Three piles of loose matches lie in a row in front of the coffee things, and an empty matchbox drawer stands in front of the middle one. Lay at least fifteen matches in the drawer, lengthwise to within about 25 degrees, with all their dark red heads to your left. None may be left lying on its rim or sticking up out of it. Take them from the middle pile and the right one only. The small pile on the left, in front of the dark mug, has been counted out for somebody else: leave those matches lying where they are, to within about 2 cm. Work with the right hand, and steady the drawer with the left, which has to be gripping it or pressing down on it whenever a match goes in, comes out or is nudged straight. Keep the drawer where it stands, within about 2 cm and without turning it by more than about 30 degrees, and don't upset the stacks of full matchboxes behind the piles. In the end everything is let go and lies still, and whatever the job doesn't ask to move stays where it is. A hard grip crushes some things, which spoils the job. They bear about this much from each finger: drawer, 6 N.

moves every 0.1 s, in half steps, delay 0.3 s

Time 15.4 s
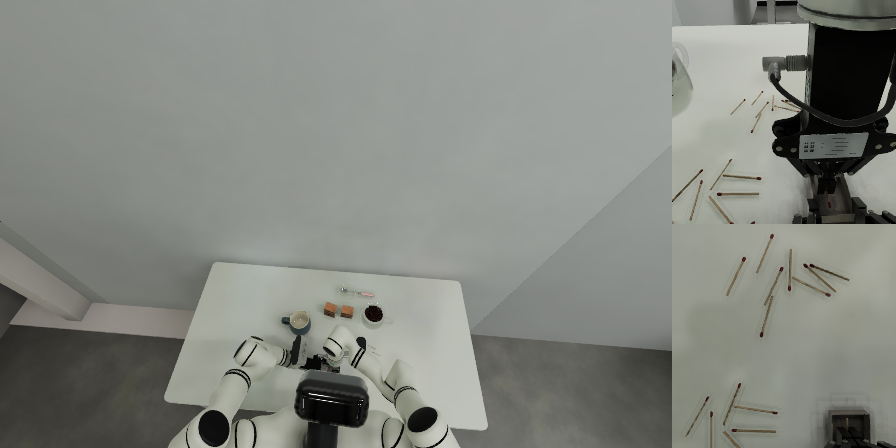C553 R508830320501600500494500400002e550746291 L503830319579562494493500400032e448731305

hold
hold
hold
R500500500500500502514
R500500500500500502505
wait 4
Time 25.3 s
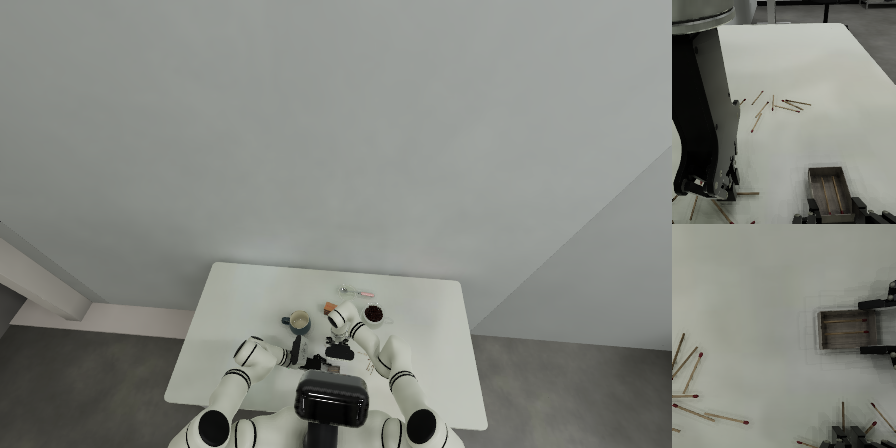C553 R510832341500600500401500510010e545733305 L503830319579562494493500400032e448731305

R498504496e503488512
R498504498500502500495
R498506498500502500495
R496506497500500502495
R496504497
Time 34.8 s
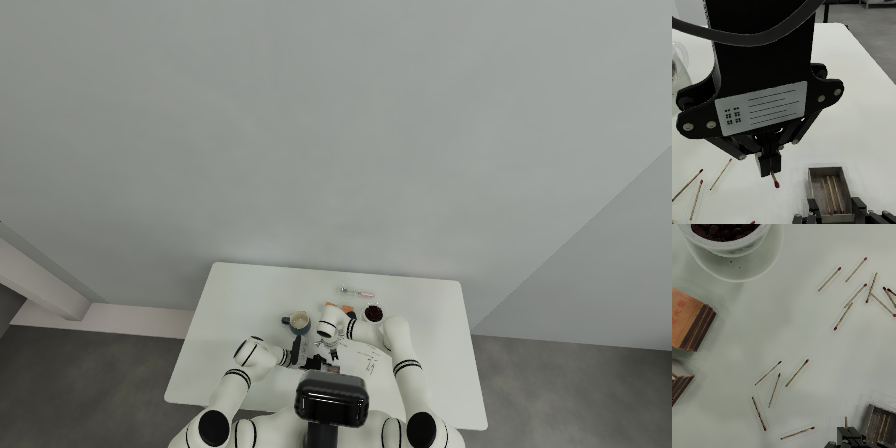C553 R507820331506600502521500402002e548720314 L503830319579562494493500400032e448731305

R500526488498508500500
R501510494
hold
hold
hold
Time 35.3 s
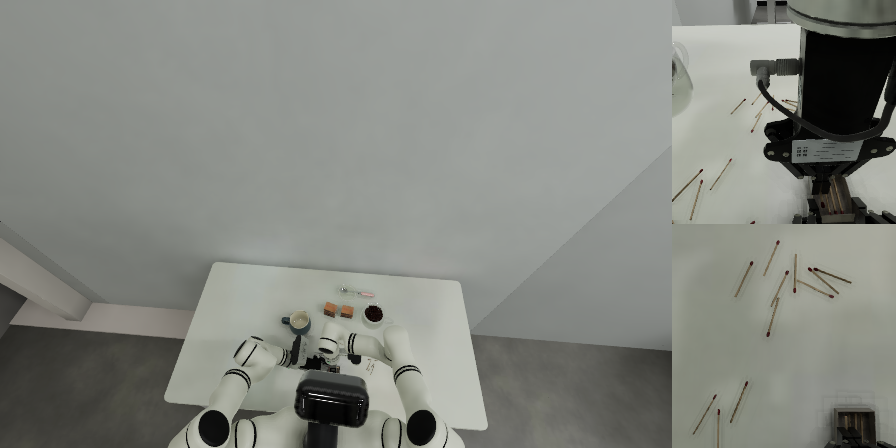C553 R508830321507600500494500400002e550728310 L503830319579562494493500400032e448731305

R498500500500500500514
R498500500500500500506
hold
hold
hold
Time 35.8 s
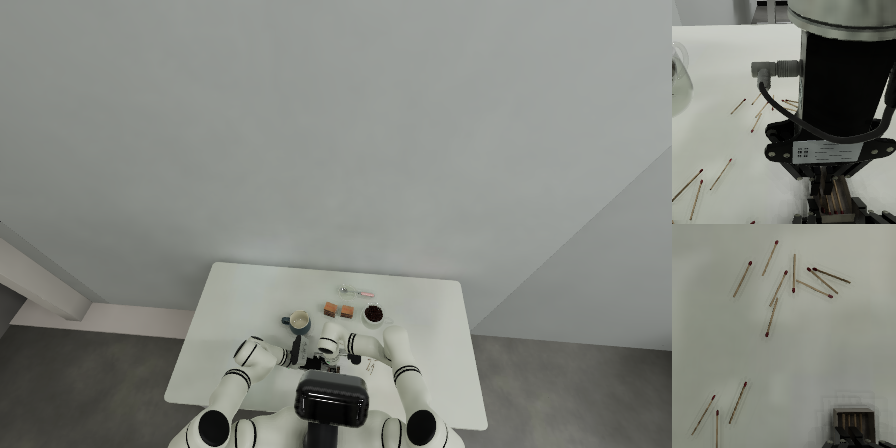C553 R508830321507600499494500400007e549728309 L503830319579562494493500400032e448731305

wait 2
R502490502500492500505
R502482504500486500506
R510476517498452500500
R517476526496418502500
R522484533496406502500
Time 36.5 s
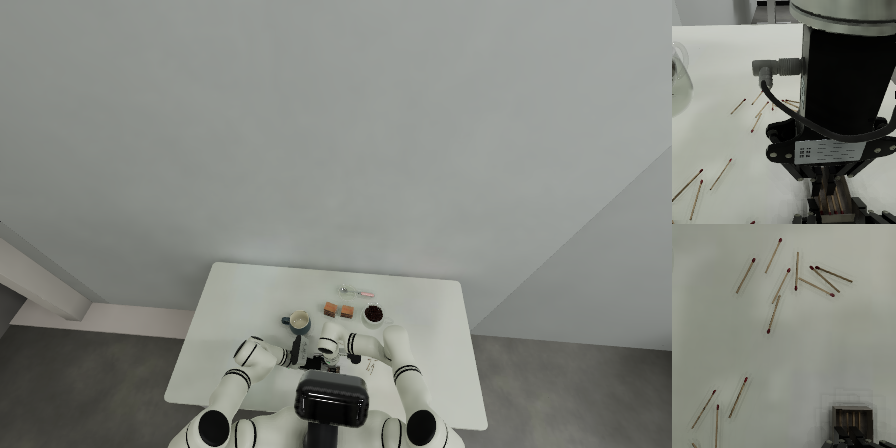C553 R508829321507600499498500400008e550727310 L503830319579562494493500400032e448731305

R522494533496402502500
R523498535496402502500
R525498535496402502500
R523498535498404502500
R522500533498404502500
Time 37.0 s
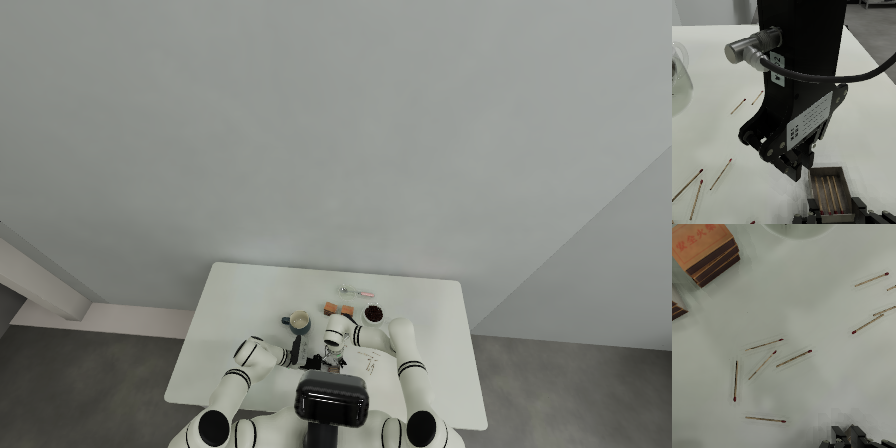C553 R511826327504600499573496431010e553722314 L503830319579562494493500400032e448731305

R522500533498402502500
R524498533498404502500
R524500533500404502500e516502498
R524502533500402502500e514506496
R525512525500412500500
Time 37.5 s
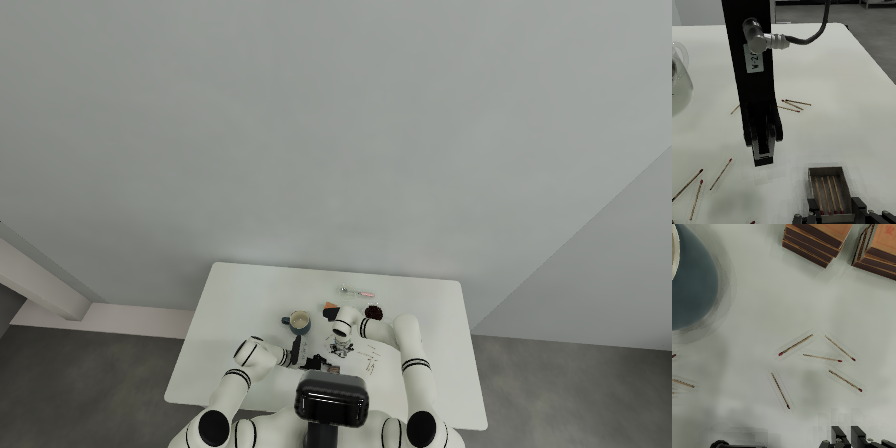C553 R516825335501600499595499532010e557718315 L503830319579562494493500400032e448731305

R521518526500422500500
R514518516500448500500
R509516505500478500500
R504510499498492500500
R504506498
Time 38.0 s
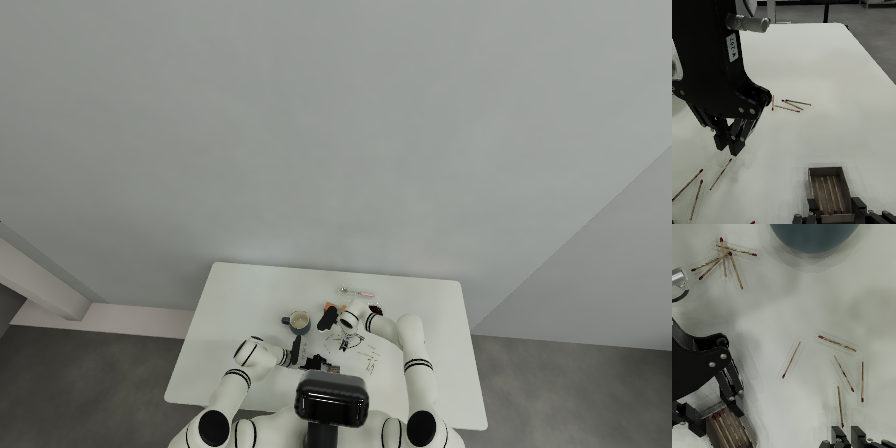C553 R520827342500600501548499588010e559718315 L503830319579562494493500400032e448731305

hold
hold
hold
hold
R488508503
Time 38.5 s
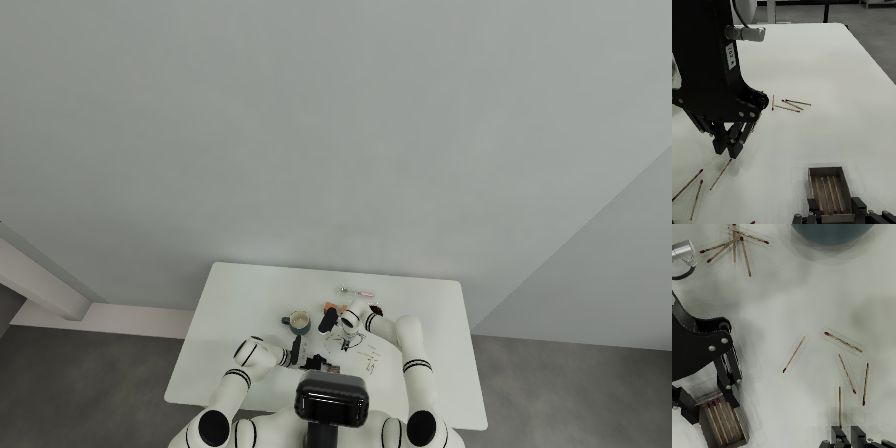C553 R521829343500600500542500591010e557720314 L503830319579562494493500400032e448731305

R477514509
R471516510
R473516507
R482514504
R490512501
R498508500
R498504500
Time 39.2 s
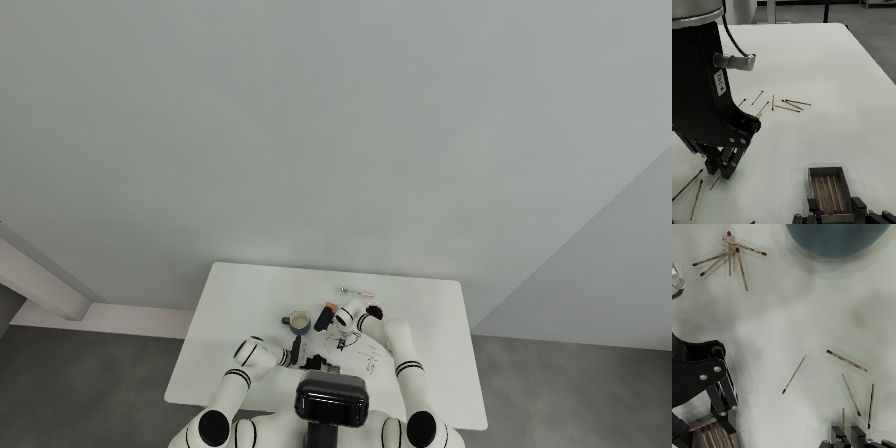C553 R516833345500600500542500591010e550722313 L503830319579562494493500400032e448731305

R498504500502498500495
R498506500502498500495
R500506502500500500495
R502504500
R502504500
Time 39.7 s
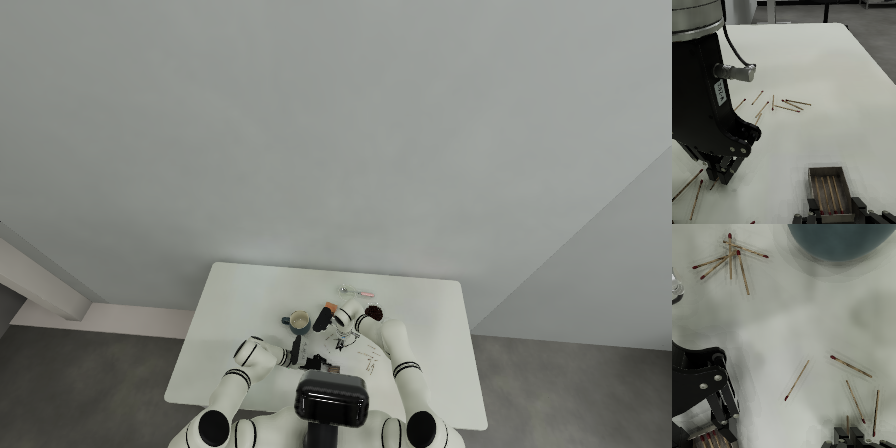C553 R516834345500600500542500591005e548723312 L503830319579562494493500400032e448731305

hold
hold
R502504500502498500508
hold
hold
hold
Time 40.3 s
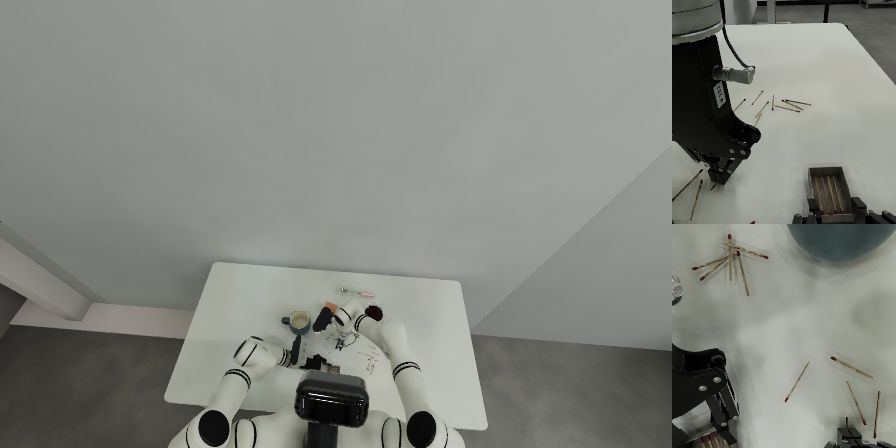C553 R515834345500600500542500591002e548723312 L503830319579562494493500400031e448731305

hold
R502484500
R502466500
R502456498500522500500
R501454494502544500500
R497470480502574500500
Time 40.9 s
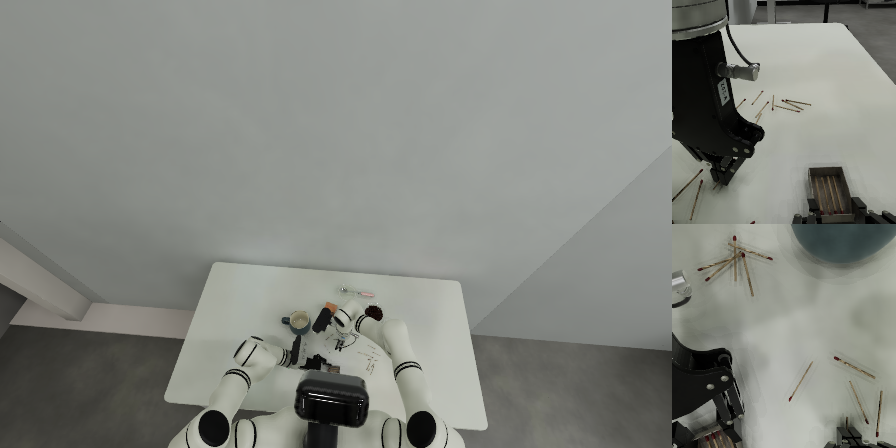C553 R515831343499600499542501591002e550722313 L503830319579562494493500400031e448731305

R494490472500600498500
R495500464500606498500
R489500461500606500500
R487500459500604500500e510530485
R491500463500606498500e508536481
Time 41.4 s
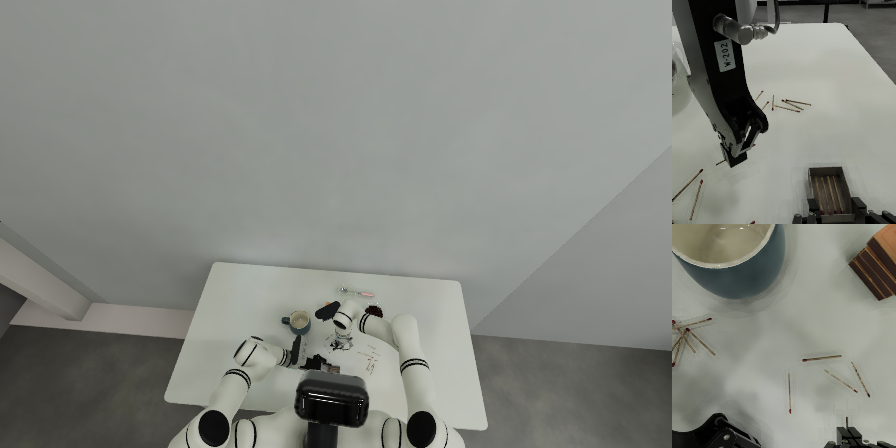C553 R513825338500600500595500533002e555719315 L503830319579562494493500400031e448731305

R490504455498606500500
R488502455498608500500
R487504457500608500500
R487506457500606500500
R487514459500596500500
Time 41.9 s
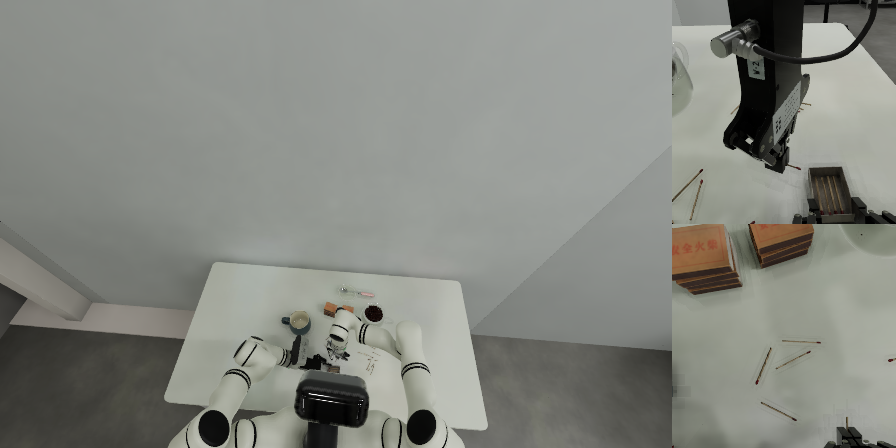C553 R511825329500600500581500442002e557725311 L503830319579562494493500400031e448731305

R487522463500590500500
R489522473498558502500
R494520483498526502500
R499510496500512500500
hold
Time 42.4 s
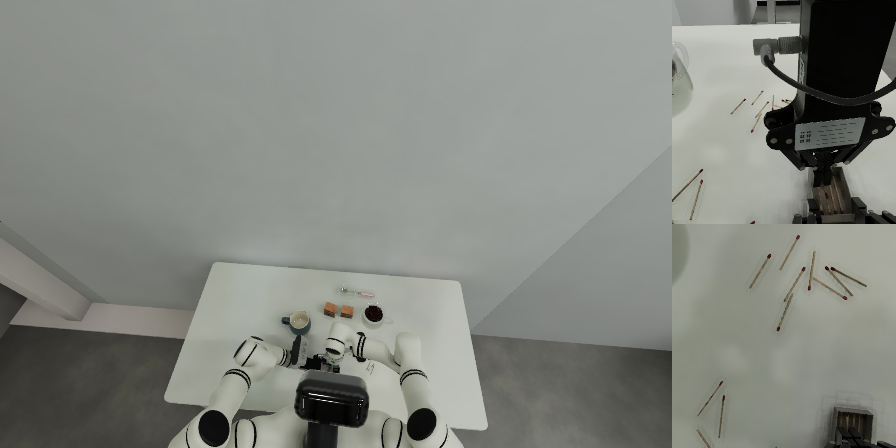C553 R508829319500600500499500400002e557733306 L503830319579562494493500400031e448731305

hold
hold
R500500502500500500514
R500500502500500500505
hold
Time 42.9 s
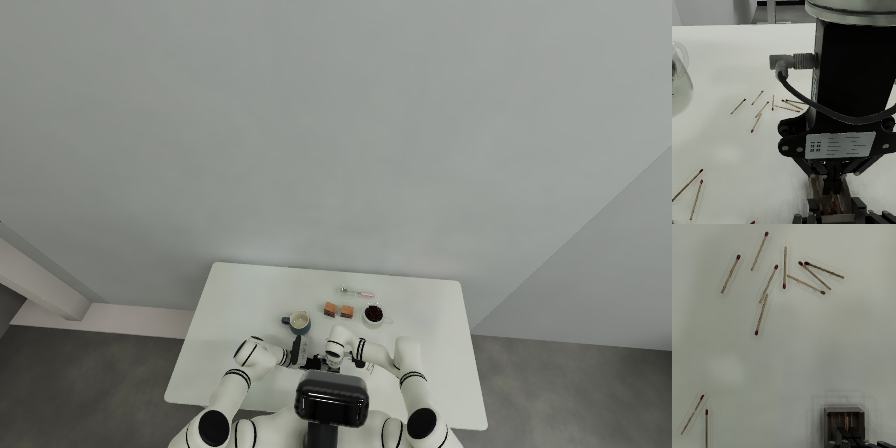C553 R508830319500600500494500400002e556735304 L503830319579562494493500400031e448731305

hold
hold
hold
hold
hold
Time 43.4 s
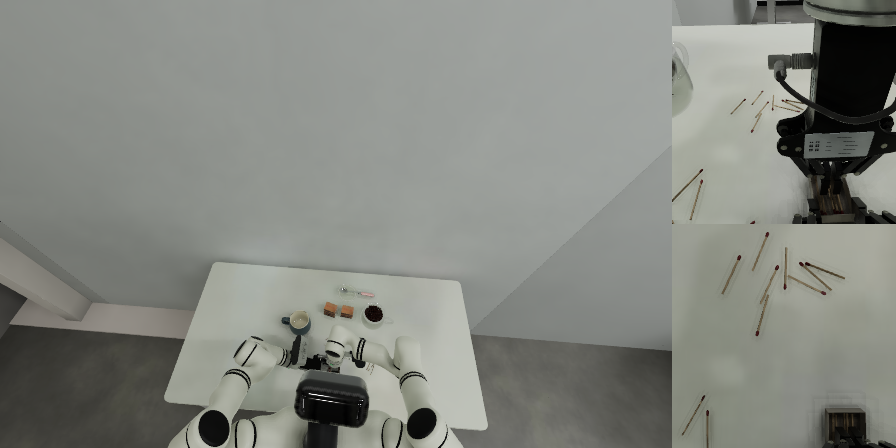C553 R508830319500600500494500400005e557735304 L503830319579562494493500400031e448731305

R502496502500492500506
R506490503500484500506
R528488515502452500500
R549488524502420500500
R561492533502408500500
R563496536502404500500
R565498536502404498500
R565498534502404498500
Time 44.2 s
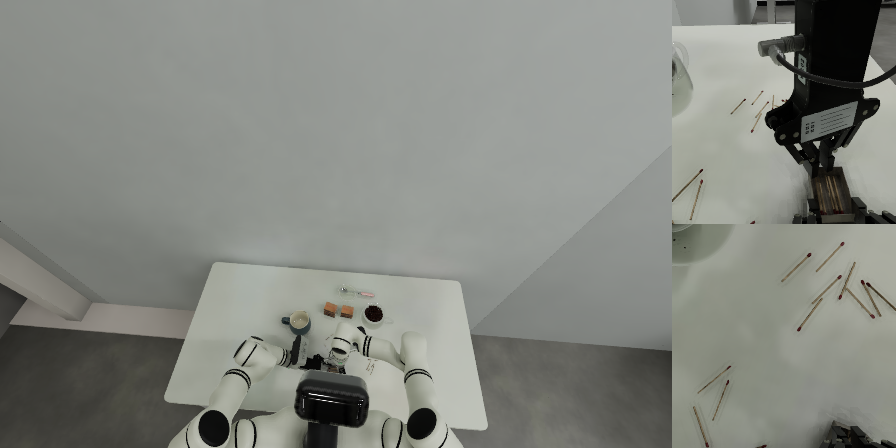C553 R515828322499600500549500413010e563730307 L503830319579562494493500400031e448731305

R563498532500404500500
R563498534500404500500
R565498536502406500500
R567498534502406500500e540482495
R567500532502406500500e535486492
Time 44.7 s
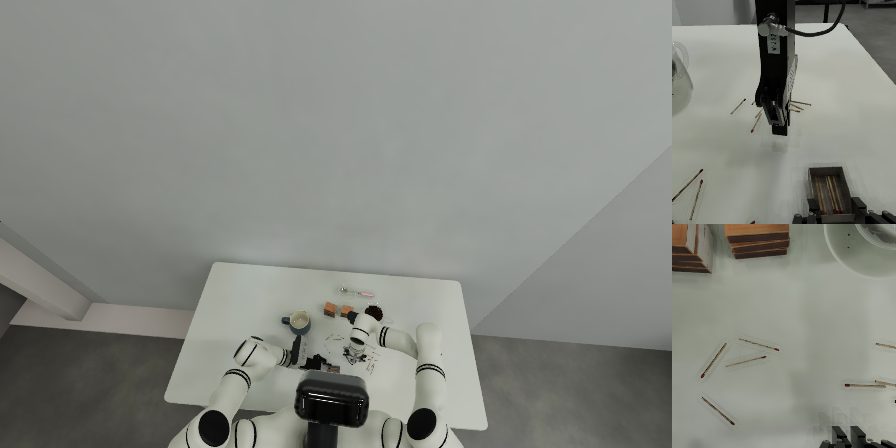C553 R530828330500600499600500491010e573722310 L503830319579562494493500400031e448731305

R566502528500406498500
R562504526500414498500
R558504527500422500500
R538506517500452500500
R525506509502480498500
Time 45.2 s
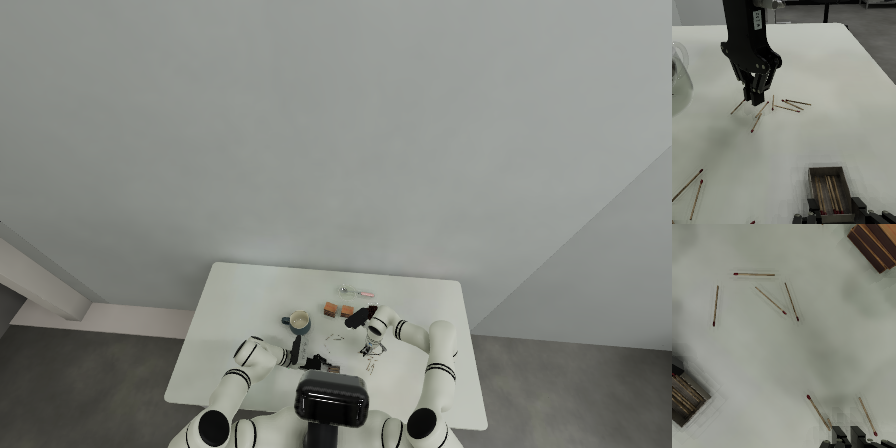C553 R545828338500600500567500575010e580717310 L503830319579562494493500400031e448731305

R510504501500490500500
R508502499
R506500499
hold
hold
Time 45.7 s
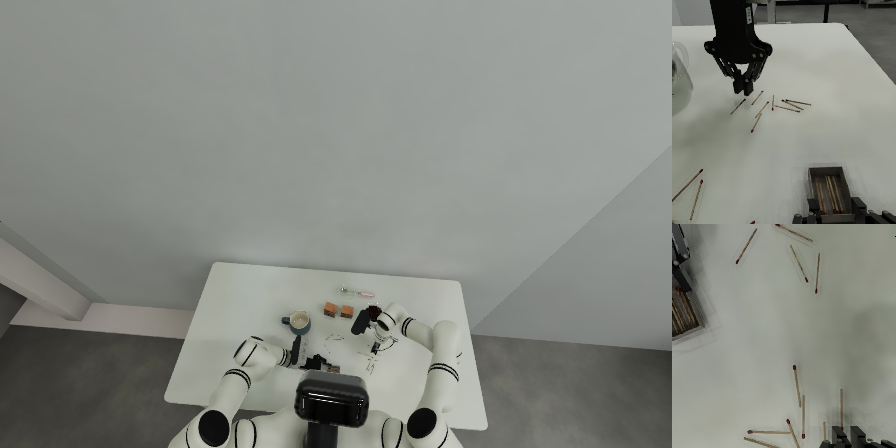C553 R550829340500600500546500589010e582716309 L503830319579562494493500400031e448731305

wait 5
R487508506
R473516511
R469518512
R471518510
R483514506
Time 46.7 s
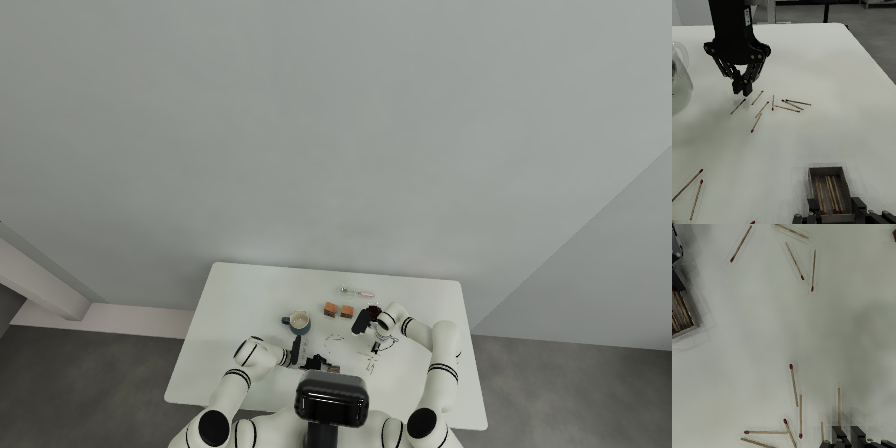C553 R549830341500600500546500589010e581717309 L503830319579562494493500400031e448731305

R490512501
R498508500
R498504500
R500504500500500498495
R500504500500500498495
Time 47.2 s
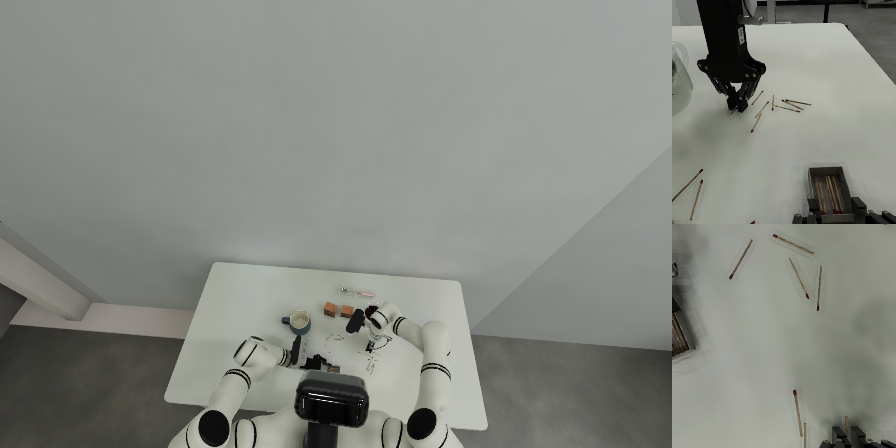C553 R545834343500600500546500589010e576720310 L503830319579562494493500400031e448731305

R502504502502500500495
R502504502
hold
hold
hold
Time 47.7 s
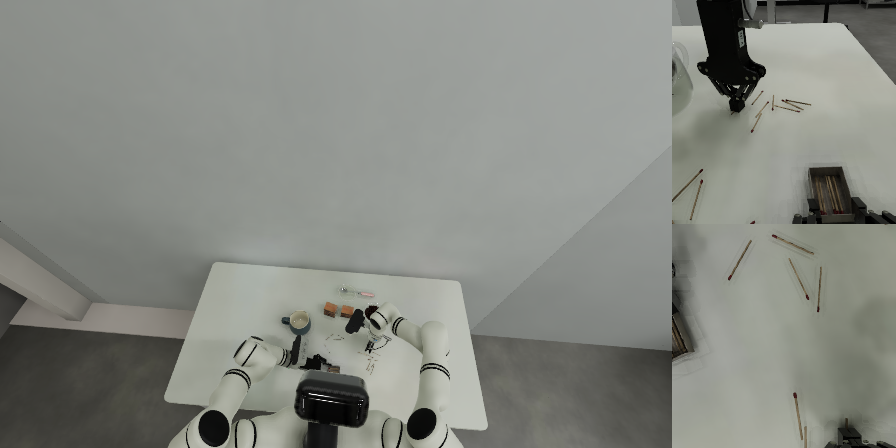C553 R545834343500600500546500589001e576720310 L503830319579562494493500400031e448731305

R502502500500500500508
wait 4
R502492500
R502480500
R491472495500522498500
R481470490500544498500
R460482483500572500500
R450494474500598500500
